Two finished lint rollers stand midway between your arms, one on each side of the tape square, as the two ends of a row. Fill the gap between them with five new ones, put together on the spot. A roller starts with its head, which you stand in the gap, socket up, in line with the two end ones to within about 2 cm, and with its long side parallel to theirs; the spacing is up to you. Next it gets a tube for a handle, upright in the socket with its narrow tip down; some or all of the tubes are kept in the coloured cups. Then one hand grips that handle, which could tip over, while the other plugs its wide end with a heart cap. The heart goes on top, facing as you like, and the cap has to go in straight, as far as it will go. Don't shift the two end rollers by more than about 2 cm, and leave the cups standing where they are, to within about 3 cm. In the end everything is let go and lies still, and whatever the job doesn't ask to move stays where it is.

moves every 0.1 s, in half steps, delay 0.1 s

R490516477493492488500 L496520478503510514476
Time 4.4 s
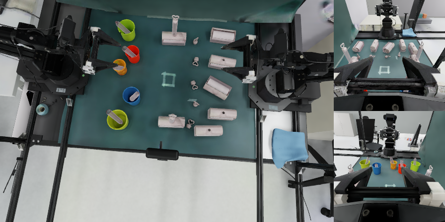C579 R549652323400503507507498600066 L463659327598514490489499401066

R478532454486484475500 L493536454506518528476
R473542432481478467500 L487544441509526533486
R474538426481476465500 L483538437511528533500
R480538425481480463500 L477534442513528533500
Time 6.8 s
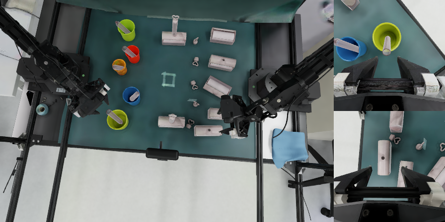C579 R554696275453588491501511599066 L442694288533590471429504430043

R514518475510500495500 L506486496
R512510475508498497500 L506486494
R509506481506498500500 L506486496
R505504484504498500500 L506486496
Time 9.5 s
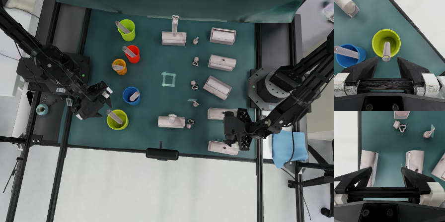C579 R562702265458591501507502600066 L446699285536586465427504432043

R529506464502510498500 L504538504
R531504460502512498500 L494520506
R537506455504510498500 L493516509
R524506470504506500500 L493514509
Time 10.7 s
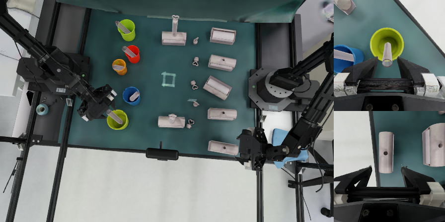C579 R572702251458591506519502598066 L446703285536587466427503431043

R510506493504504500500
R508506495
R506506500
R502504500
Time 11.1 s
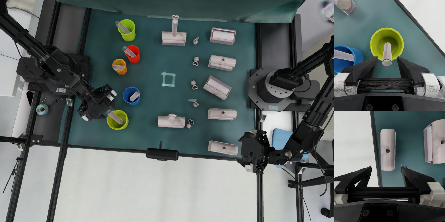C579 R574702249458590507520502598066 L446703285536587466427503431043

R500504502
R500504502
R502506502
R500504502
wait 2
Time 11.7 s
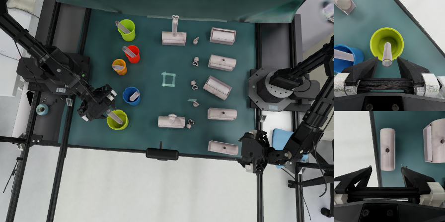C579 R574702249458590508520501598066 L446703285536587466427503431043

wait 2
L500500500500500498460
L500500500500500500460
L500500500500500500472
L500500500500500500481
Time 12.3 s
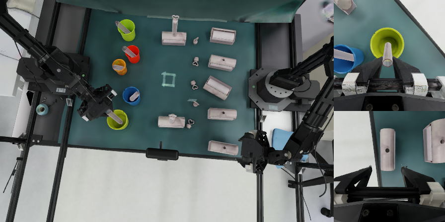C579 R574702249458590508520501598066 L446703286536587466428503431020

L500500500500500500481
L500500500500500500481
R494518504 L491472511
R489536511 L479446518
R485550519 L476430522
R480554522 L481420519
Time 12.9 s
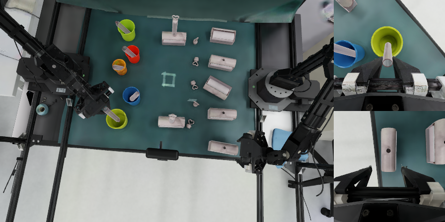C579 R572706249458590507519502598066 L443697288535588466427502431020

R477554520 L487412517
R481550517 L491416515498498498490
R485538509 L519424517500488500490
R488528503 L545432517500478504490
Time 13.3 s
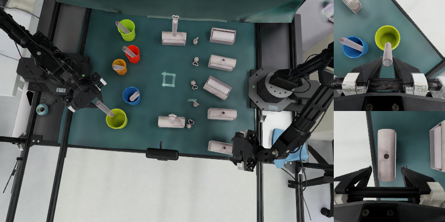C579 R569714250458590507519501598066 L441685291535588467428502430020

R492518503 L549448514500478502490
R494510502 L557460516502478504490
R494502502 L568462519502474506490
R496500502 L572464521502472506490
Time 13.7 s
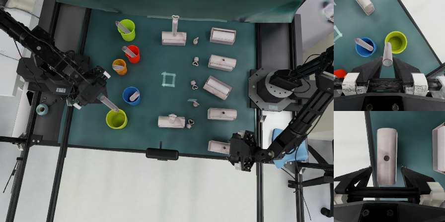C579 R569716250458590508519500598066 L450678294536589473438501421020

R496500502 L574468526500472506490
R496500502 L574470528500472506490
R496500504 L571470531500474504490
R498500504 L548478518500482502490
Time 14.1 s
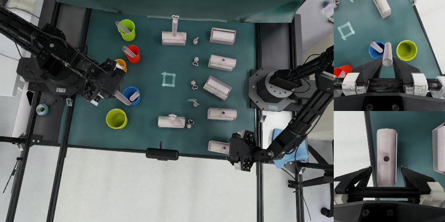C579 R568716251458590508520500598066 L462674299535591481452500412020

L539480517500486502490
L537482517500486502490
L538482521500486500490
L534482520500488500490
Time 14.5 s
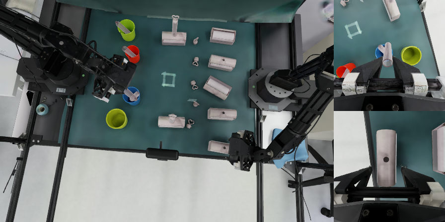C579 R568716251458590508520500598066 L468673302535592484459499409020

L527484514498490500490
L525484512498490500490
L521486508500492500490
L521486508500492498490
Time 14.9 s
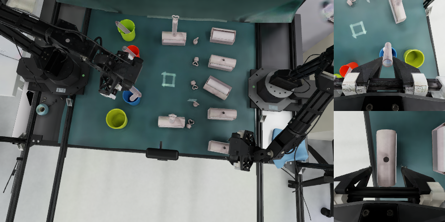C579 R568716251458590508520500598066 L471672304534593486464499407020

L521486508500492498490
L519486511498492498490
L515486507
L510486503
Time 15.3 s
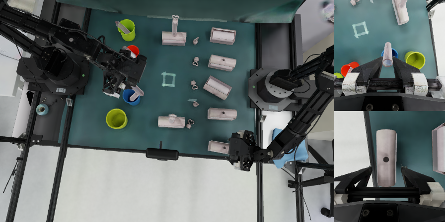C579 R568716251458590508520500598066 L473671305534593487467499406020

L506486502
L506488500
L506488502
L506488502
L506490502
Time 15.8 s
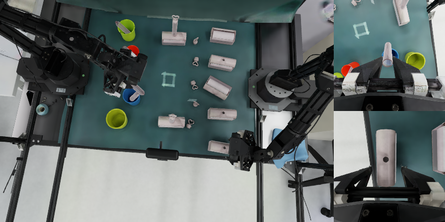C579 R568716251458590508520500598066 L474671305535593487467499406020

L504494500
hold
hold
hold
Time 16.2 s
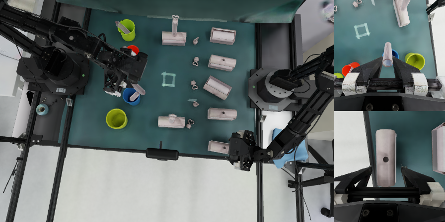C579 R568716251458590508520500598066 L474670305535593487468499405020

hold
R500500498498500500460
R500500498498500500460
R500500500500500500460
R500500500500500500460
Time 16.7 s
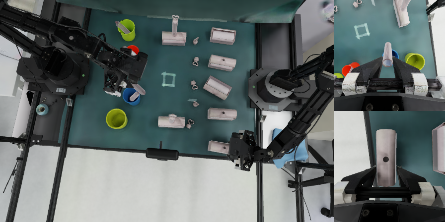C579 R568716251458590508520501598045 L474670305535593487468499405020

R498500500500500500460
R498500498500500500460
R492458507
R487416513500498498490
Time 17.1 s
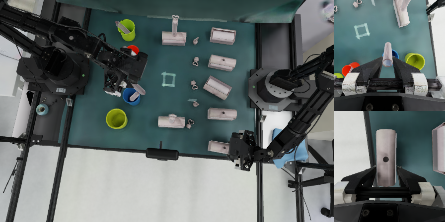C579 R568715251459591508520500598045 L474670305535593487468499405020

R468412529498498498490
R457434541498498496490
R450452550498498494490
R466470533
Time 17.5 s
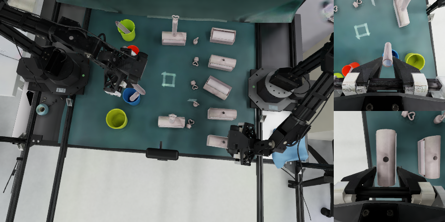C579 R562703259461592508517499598045 L474670305535593487468499405020

R469474536498498498490
R467472543498494496490
R459468561498496496490
R470478548
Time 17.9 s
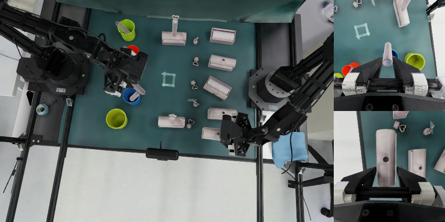C579 R556698267463593506515500599045 L474670305535593487468499405020

R476480548498498498490
R478476552498492500490
R469472565498492500490
R476480550
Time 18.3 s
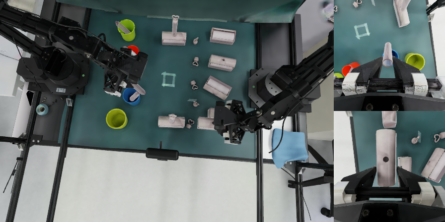C579 R552693277463593504512500599045 L474670305535593487468499405020

R467488547498496500490
R457492547498494502490
R454494550498496504490
R443506538
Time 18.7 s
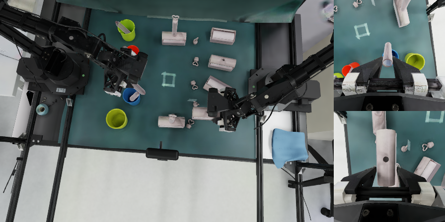C579 R546691287462592503509500600045 L474670305535593487468499405020

R434518525498496504490
R421528520498496504490
R439520513
R437522513498498506490
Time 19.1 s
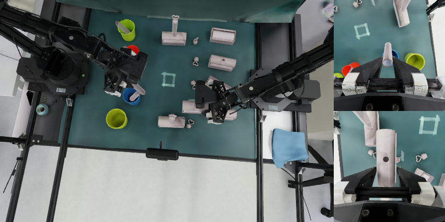C579 R536695292461592503508501600045 L474670305535593487468499405020

R431530513500496506490
R425534518500498506490
R441524515
R448522506
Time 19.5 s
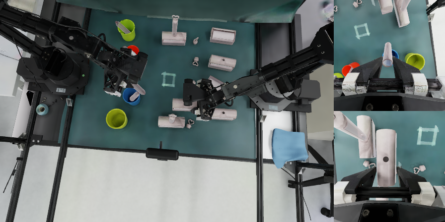C579 R527701296459591503507500600045 L474670305535593487468499405020

R452522498
R456522495
R460518495
R466514497
